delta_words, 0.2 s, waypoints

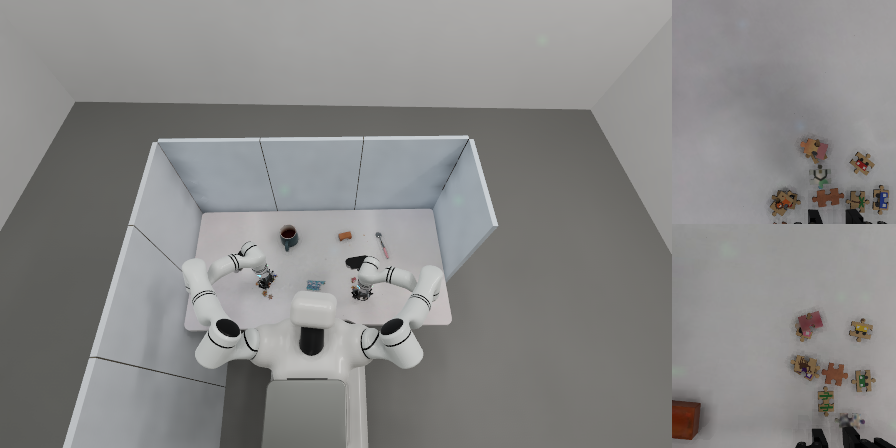R 138 1394 431, 0 100 0, 99 0 17, 19. L -270 1393 490, 2 100 0, 40 -1 92, 25. Camera 1430, 2 87 50, 100 -2 0

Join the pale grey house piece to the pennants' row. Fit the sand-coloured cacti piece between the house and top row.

R right 0 open 1 L left 7 up 1 near 1 ccw 2 tipleft 2 close 1
